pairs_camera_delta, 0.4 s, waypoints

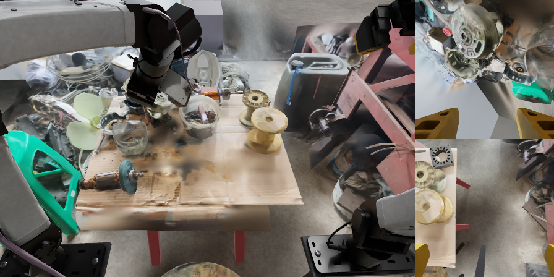R 344 -171 466, -4 22 97, 100 -2 4, 94. L -147 -125 595, -32 13 94, -32 92 -23, 47. Camera 551, 1 -67 -75

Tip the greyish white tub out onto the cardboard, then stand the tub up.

L: position x=+69 y=+46 z=+15 rotation rx=+0.9 ry=-1.6 rz=+35.9 grip=-11
